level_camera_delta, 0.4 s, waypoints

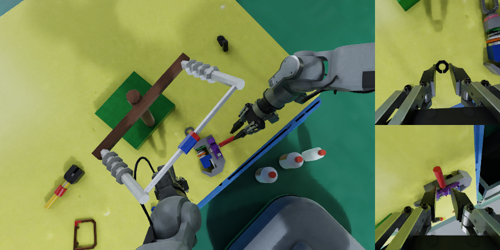R 149 890 140, -51 74 -44, 23 -38 -90, 25. L -53 880 -4, -9 97 24, 94 1 33, 21. Camera 957, 0 98 19, 100 0 0

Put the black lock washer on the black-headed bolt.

R491494497453527494501 L640474571500489501479
